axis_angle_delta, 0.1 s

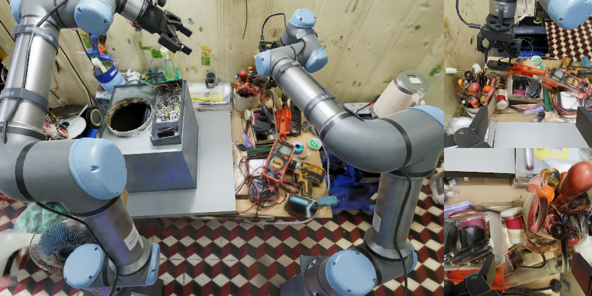R 728 -190 254, 15 24 -96, 99 3 16, 78. L 611 93 507, 7 -77 -64, -100 -8 -1, 87. Camera -108 -33 999, 55 3 -84, 3 -100 -1

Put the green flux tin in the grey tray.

right position: -3.7 -10.1 -7.9; rotation: -0.74 0.12 0.66 9.3; gripper: 7.8
left position: 0.0 0.0 0.0; rotation: -0.07 -1.00 -0.02 0.1; gripper: 8.8
